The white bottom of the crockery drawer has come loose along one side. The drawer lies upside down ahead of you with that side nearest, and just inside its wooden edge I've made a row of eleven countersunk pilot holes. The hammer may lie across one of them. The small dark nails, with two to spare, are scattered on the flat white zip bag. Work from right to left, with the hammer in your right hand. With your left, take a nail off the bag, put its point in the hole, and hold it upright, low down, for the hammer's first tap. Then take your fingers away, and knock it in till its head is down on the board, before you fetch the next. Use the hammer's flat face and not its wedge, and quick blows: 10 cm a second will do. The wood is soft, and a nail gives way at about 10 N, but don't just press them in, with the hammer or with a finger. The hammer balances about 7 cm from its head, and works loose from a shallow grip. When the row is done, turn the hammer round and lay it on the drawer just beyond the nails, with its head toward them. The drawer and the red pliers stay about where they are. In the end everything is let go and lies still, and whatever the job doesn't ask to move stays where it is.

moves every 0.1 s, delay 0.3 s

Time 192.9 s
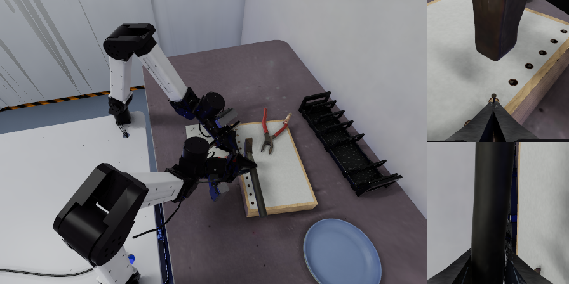C556 R529648327597520513479598504021 L519664345566540436431498427000

L505494494499501497500
L502494497
L501495498
L501495498
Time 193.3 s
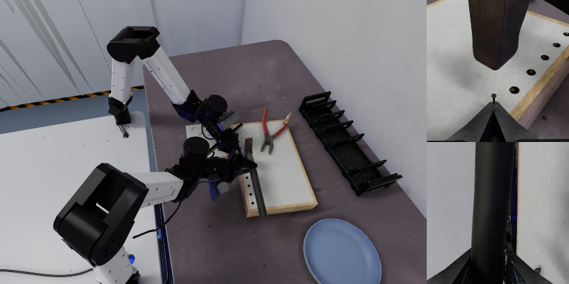C556 R529648327597520513479598504021 L521665343566539436431499428000

L501495497
L501495498
L501496498
L500497498
L500499498
